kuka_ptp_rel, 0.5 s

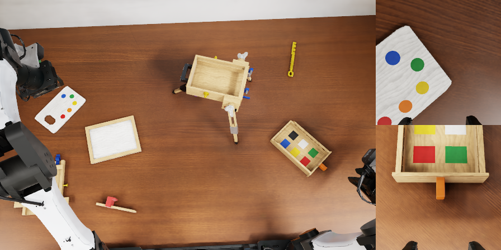R joints -67 93 57 -69 -38 -113, 178 -409 104, 49 42 -76, 65 -76 0, 29. L joints 22 128 116 -65 18 3, 474 385 117, 31 -21 -93, 24 -92 29, 30. Camera 27 32 896, 37 -2 -93, -5 -100 0

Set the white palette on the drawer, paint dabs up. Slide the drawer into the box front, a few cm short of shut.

R: GRIP(29.6)
L: PTP_REL {A1 0.72, A2 0.28, A3 1.58, A4 -3.32, A5 -2.73, A6 -4.40}
L: GRIP(30.3)
